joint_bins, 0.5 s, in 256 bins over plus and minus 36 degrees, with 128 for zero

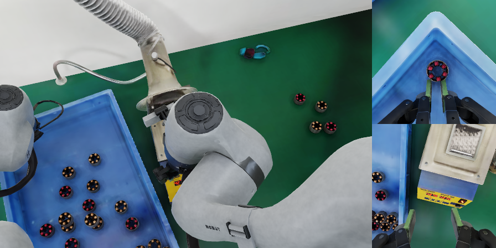R joints 18 3 12 -135 -7 148 21, 475 -33 175, 17 4 -98, 29 -96 1, 61. L joints -3 45 7 -96 20 151 -67, 724 378 25, 19 26 -95, 81 -59 0, 18. Camera 184 39 893, 49 -14 -86, -28 -96 0

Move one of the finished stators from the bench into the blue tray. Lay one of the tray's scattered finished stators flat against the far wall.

100 143 101 143 138 129 81 170 125 129 132 131 129 128 127 52
